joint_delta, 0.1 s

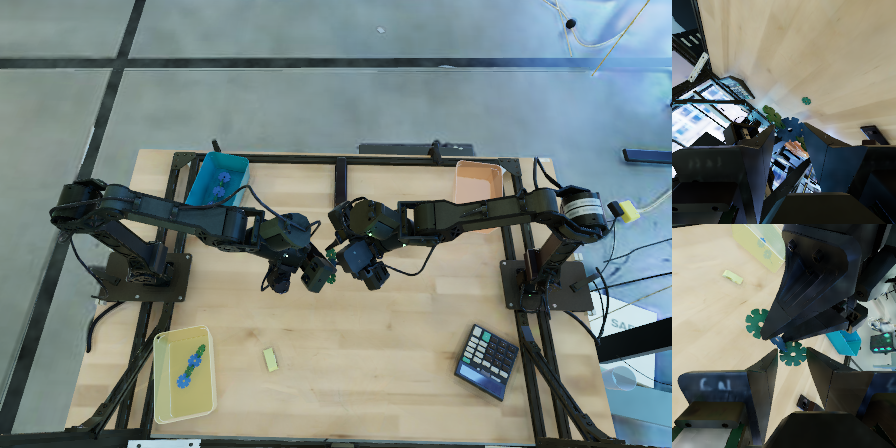R joints 0 100 74 -18 0 -46, 12 24 184, 1 71 -71, 71 49 51, 32. L joints -1 85 59 -18 -1 135, -14 40 185, -1 -70 -71, 72 49 -50, 31. Camera -305 16 1027, 42 1 -91, 2 -100 0

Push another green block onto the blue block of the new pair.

R503500500500496502494 L501501500499496500494
